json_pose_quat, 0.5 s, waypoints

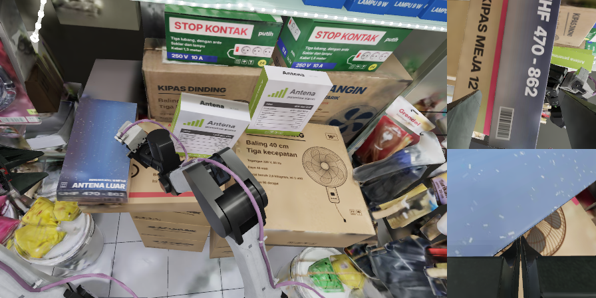R 450 183 243, 59 74 -32, 80 -52 30, 0. L 345 413 281, 80 -54 -25, 17 -20 97, 87. Camera -2 4 914, 57 -12 -81, 0 -99 15
{"right": {"position": [0.450, 0.183, 0.243], "rotation": [0.166, -0.667, -0.462, -0.561], "gripper": 0.000}, "left": {"position": [0.345, 0.413, 0.281], "rotation": [0.530, 0.710, 0.348, 0.305], "gripper": 0.087}}

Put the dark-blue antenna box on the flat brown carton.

{"right": {"position": [0.433, 0.214, 0.247], "rotation": [0.195, -0.652, -0.477, -0.557]}, "left": {"position": [0.358, 0.412, 0.281], "rotation": [0.531, 0.716, 0.339, 0.302]}}
